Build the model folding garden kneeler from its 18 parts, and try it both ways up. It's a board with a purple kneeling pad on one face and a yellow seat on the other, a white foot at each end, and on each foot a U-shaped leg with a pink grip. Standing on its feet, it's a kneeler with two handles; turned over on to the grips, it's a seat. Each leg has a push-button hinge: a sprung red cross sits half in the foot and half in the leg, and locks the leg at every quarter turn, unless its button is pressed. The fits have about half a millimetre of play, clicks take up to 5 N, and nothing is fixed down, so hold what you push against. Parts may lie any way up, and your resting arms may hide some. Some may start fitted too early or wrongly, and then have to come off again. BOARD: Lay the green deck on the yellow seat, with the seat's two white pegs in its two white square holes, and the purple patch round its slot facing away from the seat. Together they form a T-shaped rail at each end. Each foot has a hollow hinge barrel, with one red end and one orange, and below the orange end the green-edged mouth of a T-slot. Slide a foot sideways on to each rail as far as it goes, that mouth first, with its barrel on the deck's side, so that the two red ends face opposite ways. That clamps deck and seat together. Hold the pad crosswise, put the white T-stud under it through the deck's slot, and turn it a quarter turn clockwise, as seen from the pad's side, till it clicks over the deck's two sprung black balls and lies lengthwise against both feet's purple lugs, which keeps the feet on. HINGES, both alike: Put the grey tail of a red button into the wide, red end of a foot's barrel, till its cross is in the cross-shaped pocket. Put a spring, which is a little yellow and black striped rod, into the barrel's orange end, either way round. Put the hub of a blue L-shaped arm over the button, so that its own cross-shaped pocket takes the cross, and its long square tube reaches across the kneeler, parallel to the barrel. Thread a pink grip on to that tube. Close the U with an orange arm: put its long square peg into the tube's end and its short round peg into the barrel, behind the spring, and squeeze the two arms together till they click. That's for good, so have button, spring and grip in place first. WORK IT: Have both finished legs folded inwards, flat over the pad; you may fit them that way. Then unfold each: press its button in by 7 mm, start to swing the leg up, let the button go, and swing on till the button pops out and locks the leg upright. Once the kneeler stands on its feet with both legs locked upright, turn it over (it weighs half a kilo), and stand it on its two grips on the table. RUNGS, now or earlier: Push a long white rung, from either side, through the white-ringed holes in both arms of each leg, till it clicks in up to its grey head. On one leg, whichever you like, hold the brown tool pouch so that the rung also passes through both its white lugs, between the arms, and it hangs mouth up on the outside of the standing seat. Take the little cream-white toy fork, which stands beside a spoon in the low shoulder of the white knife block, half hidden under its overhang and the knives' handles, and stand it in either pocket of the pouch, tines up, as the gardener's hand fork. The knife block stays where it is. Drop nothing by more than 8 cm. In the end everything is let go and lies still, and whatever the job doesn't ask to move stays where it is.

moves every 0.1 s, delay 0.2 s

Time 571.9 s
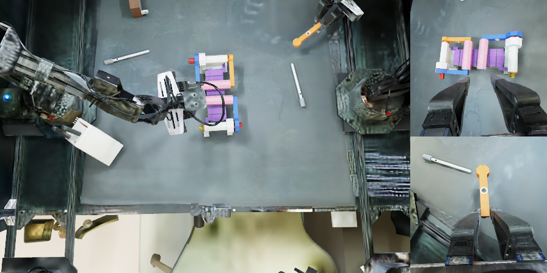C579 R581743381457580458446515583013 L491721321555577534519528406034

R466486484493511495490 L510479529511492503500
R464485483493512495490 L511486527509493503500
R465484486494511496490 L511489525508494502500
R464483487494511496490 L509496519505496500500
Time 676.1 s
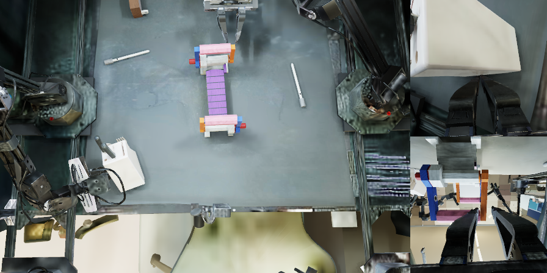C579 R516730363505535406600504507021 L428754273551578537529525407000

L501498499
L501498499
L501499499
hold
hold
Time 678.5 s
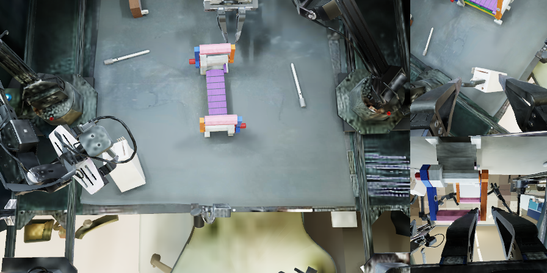C579 R516730363505535406600504507021 L443696285536584541561512421062

L535481512493488501500
L524488505495492501500
L525491506496492500500
L530491508495491500500
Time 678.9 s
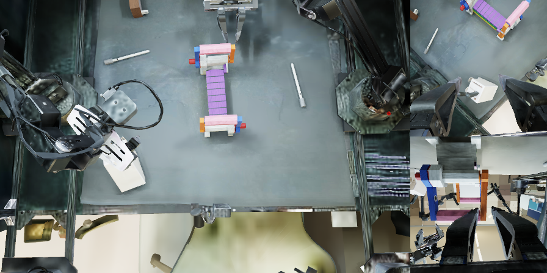C579 R516730363505535406600504507021 L455687292528587540574507433062

L537490513494488500500
L527493509496491500500
L527497509496491500500
L531499508495491500500
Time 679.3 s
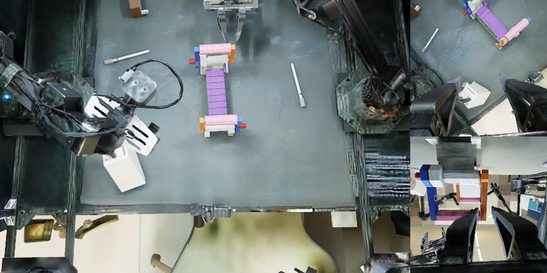C579 R516730363505535406600504507021 L464684298523589539582504443062

L538500514494488500500
L528499510495491500500
L527503509495491500500
L531506509494491500500
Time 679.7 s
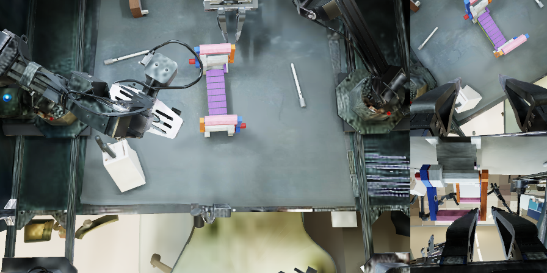C579 R516730363505535406600504507021 L474684303517591537588502453062

L537509513494488500500
L538513515494486499500
L536517513493486499500
L536519512493487499500
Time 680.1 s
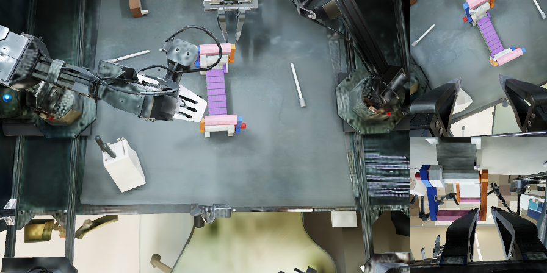C579 R516730363505535406600504507021 L483687309511593534594501465062

L525512506495491499500
L523515506495491499500
L524519505494490498500
L529526509494488498500
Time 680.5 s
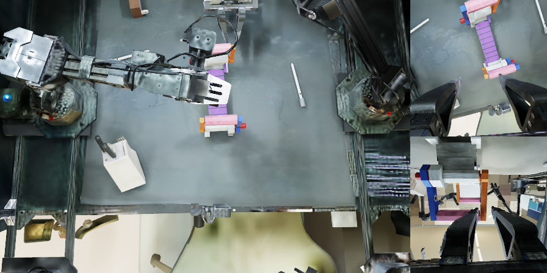C579 R516730363505535406600504507021 L493693315506595530598501479062

L521517507496491498500
L519519504496492498500
L519524502495491498500
L522531503494489498500
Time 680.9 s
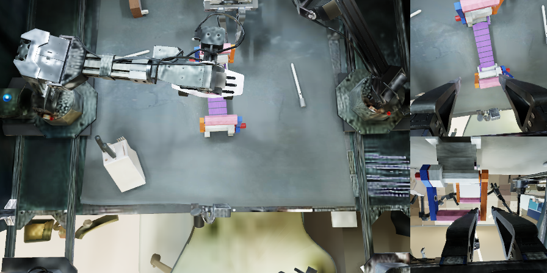C579 R516730363505535406600504507021 L500702319502597526600500491062

L516521504496492499500
L510524501497495499500
L508531498497496499500
L509539497497495499500
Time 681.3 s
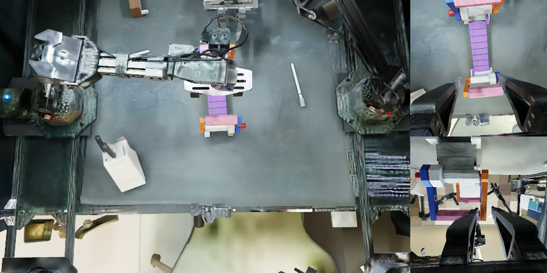C579 R516730363505535406600504507021 L505711321500598521600499501062

L506542499498496499500
L504542498
L503538497
L502527496
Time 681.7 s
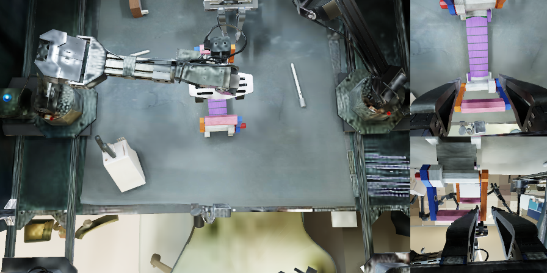C579 R516730363505535406600504507021 L507724322500598520600499506062

L502522497
L502520498
L502519498
L502516499
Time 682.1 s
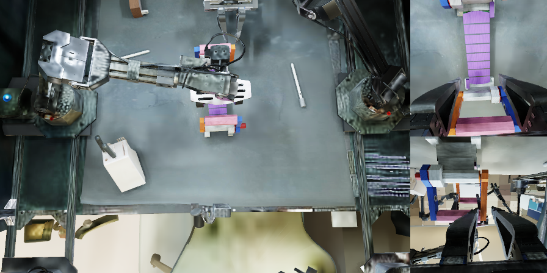C579 R516730363505535406600504507021 L507734322500598519600499505062

L502513498
L502511499
L502507498
L502507499
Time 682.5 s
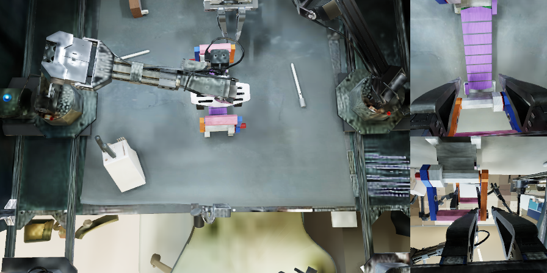C579 R516730363505535406600504507021 L507740322500598519600499505062

L502507499
L502508499
L502506499
L502504498
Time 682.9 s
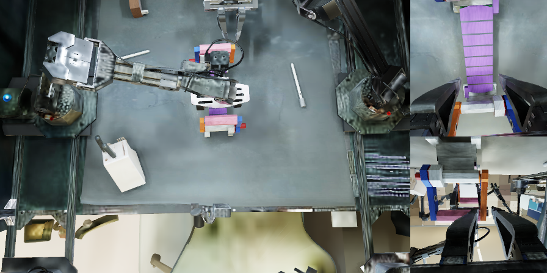C579 R516730363505535406600504507021 L507742322500598519600499505062

L502501497
L502500497
L502500497
L502500498
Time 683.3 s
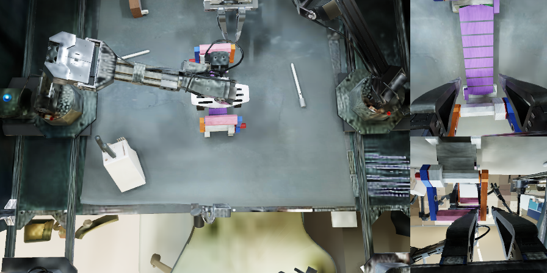C579 R516730363505535406600504507021 L507743322500598519600499505062

L501500498
L500499498
L501498498
hold
L501499498
hold
L500500500
L500501500
L501503502
L500506503
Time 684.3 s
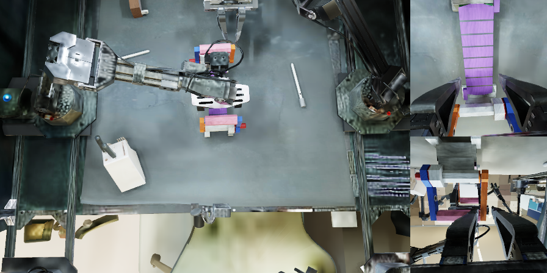C579 R516730363505535406600504507021 L507744322500598519600498506062

L498508504
L498509503500501501500
L497510504
L497511505
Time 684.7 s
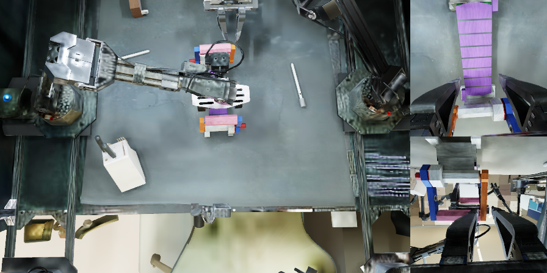C579 R516730363505535406600504507021 L508745322502598519600497506062

L497509505
L497509505
L497510505
L497510506
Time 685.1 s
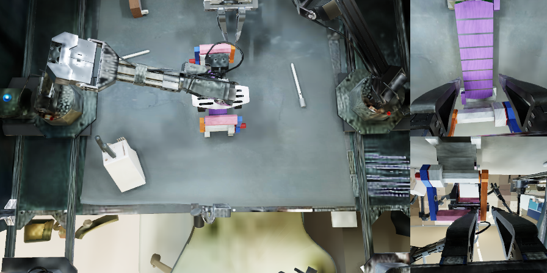C579 R516730363505535406600504507021 L508747322502598518600497506062

L498510505
L497511505
L497510506
L497510506
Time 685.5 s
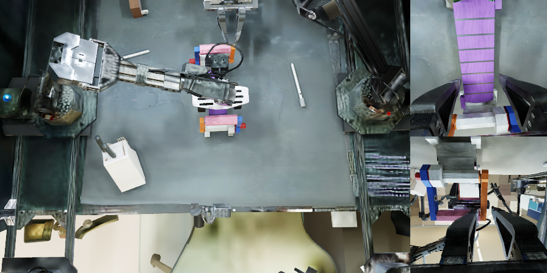C579 R516730363505535406600504507021 L508750322502598518600497506062

L497511506
L498510506
L498509506
L497507505
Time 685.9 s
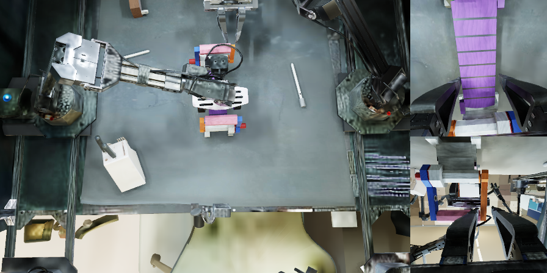C579 R516730363505535406600504507021 L508752323502598518600497506062

L497506505
L497504504
L497504504
L498503504
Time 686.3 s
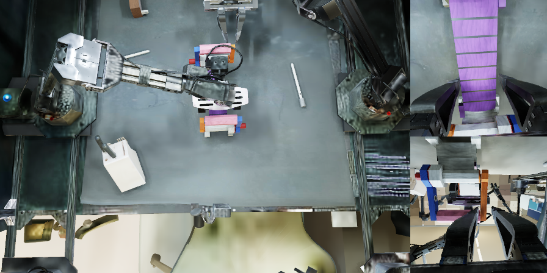C579 R516730363505535406600504507021 L508754323502598518600497505062

L497503505
L498502504
L498501502
hold
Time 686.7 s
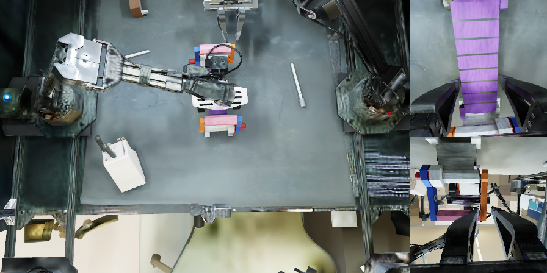C579 R516730363505535406600504507021 L507754324501598518600498506062

hold
L500500500500501500460
L500500500500500500460
L501500500500500500460
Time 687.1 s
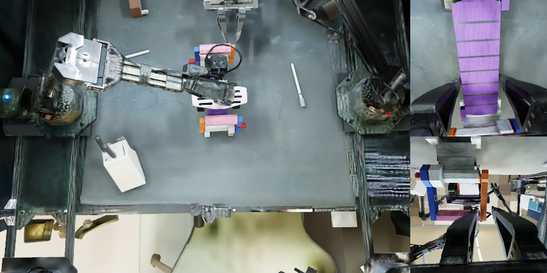C579 R516730363505535406600504507021 L507754324500598519600499505058

L500500500500500500460
L500499500500500500460
hold
hold
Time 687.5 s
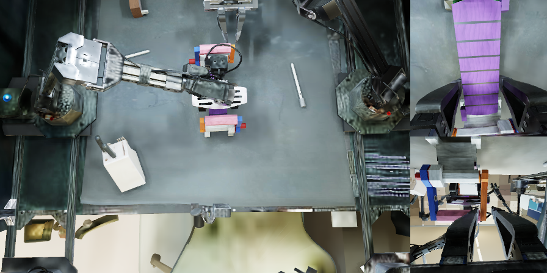C579 R516730363505535406600504507021 L507754324500598519600499505054

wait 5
R510496499
R519490500
R530481501
R535476501
R539475500
R527482500
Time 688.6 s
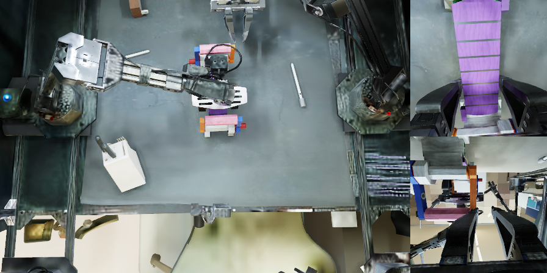C579 R523728363506534406600504507021 L507754324500598519600499505054

R525487491
R529491481
R532490477
R531492474
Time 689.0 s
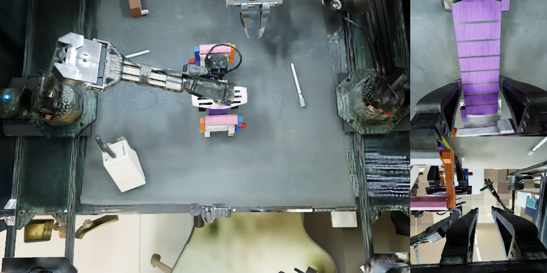C579 R533723361505534406600504507021 L507754324500598519600499505054

R530496471
R529498469
R521499477
R521499476
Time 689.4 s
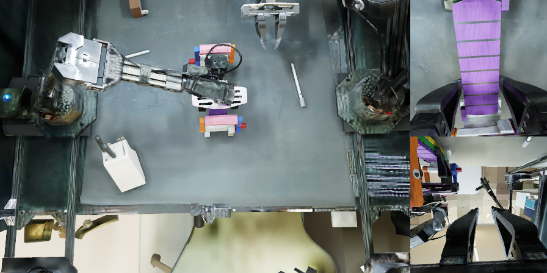C579 R543720352505534406600505507021 L507754324500598519600499505054

R524499472
R527499467
R520500474
R521501473
